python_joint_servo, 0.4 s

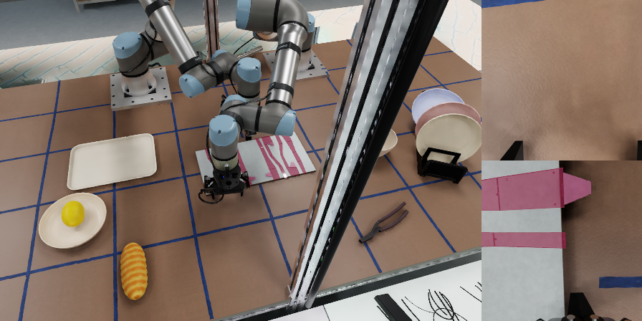R joints 119 -64 109 -135 -91 119, 436 15 17, 0 0 -100, -100 1 0, 0. L joints -117 -147 -54 -69 90 -21, 672 -121 0, 0 0 -100, -11 -99 0, 88. Camera 1324 -241 918, -65 16 -75, 25 97 0
right.servo_j([2.074, -1.112, 1.898, -2.356, -1.586, 2.079])
right.gripper.move(0.000)
left.servo_j([-2.050, -2.567, -0.939, -1.196, 1.575, -0.371])
left.gripper.move(0.088)

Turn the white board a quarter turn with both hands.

right.servo_j([2.079, -1.108, 1.893, -2.354, -1.586, 2.109])
left.servo_j([-2.055, -2.561, -0.938, -1.201, 1.575, -0.351])
